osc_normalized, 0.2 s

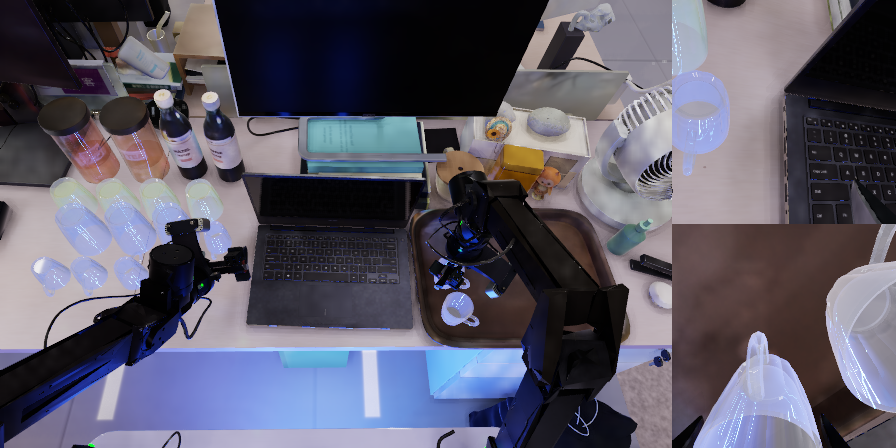R 359 -276 57, -3 0 -100, -78 62 2, 53. L 374 161 96, 78 -25 -58, -5 -94 34, 87. Camera -4 -29 847, 51 -3 -86, -1 -100 2

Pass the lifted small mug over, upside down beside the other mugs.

[-0.001, 0.000, 0.029, 0.001, -0.004, 0.000, 0.74, -0.041, -0.044, 0.032, -0.135, 0.039, -0.044, -0.99]
